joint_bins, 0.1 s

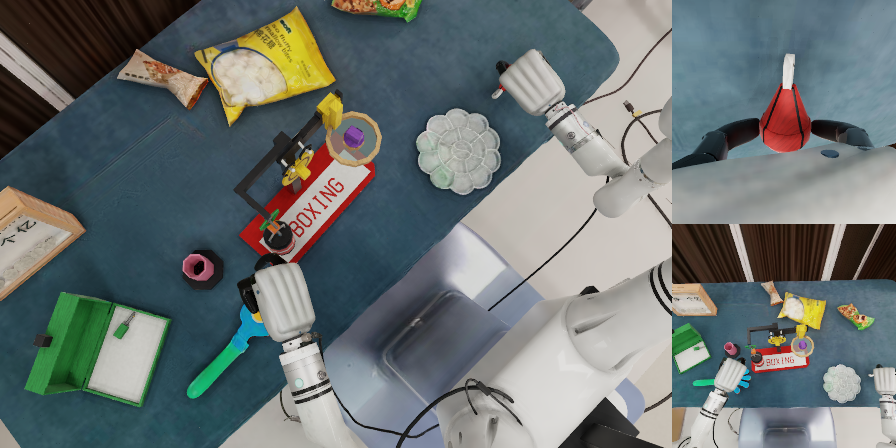R joints 21 -95 -11 -68 -56 94 -57, 364 -449 44, 37 -40 -84, 93 17 33, 43, tips 0 96 124, -12 134 148, -18 69 92, -34 75 80, -51 77 69. L joints -23 -88 -11 -109 81 70 92, 394 190 172, 55 11 -83, 67 -65 36, 29, tips -1 97 119, 17 124 146, 20 69 88, 37 74 78, 53 77 69. Camera 256 158 1052, 13 -14 -98, -69 -73 1

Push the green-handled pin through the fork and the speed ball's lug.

129 132 128 121 128 129 126 0 128 128 128 128 128 128 128 128 128 128 128 128 128 128 128 129 129 127 132 127 128 119 63 128 128 128 128 128 128 128 128 128 128 128 128 128 128 128
